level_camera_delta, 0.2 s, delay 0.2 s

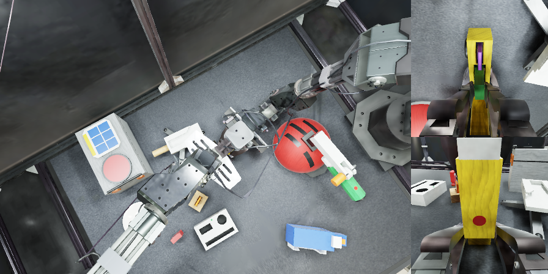R 42 732 79, -74 15 -66, -66 -1 75, 30. L 36 687 73, 25 94 23, -66 0 75, 11. Camera 753, 0 99 17, 100 0 0

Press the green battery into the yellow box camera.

R500500500500500500470 L499507499500500499489
